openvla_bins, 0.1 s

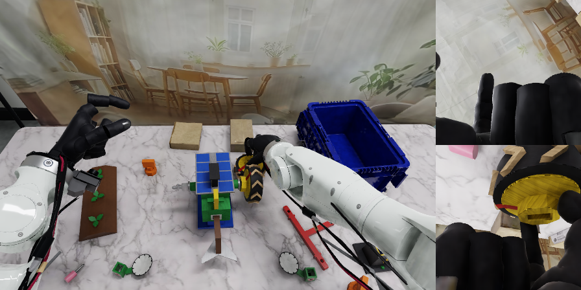R 101 50 840, -51 57 65, -21 65 -73, 36, tips -19 -133 199, -10 -176 195, -30 -137 94, -13 -136 82, 2 -128 80. L -178 -48 523, 95 -27 13, -27 -57 77, 55, tips -49 132 191, -36 193 188, -29 139 86, -18 136 76, 1 130 70. Camera 715, 0 -68 -73

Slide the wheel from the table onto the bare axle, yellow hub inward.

128 129 128 128 128 128 81 128 128 128 128 128 128 128 128 128 128 128 128 128 128 128 128 128 128 128 128 128 154 128 128 128 128 128 128 128 128 128 128 128 128 128 128 128
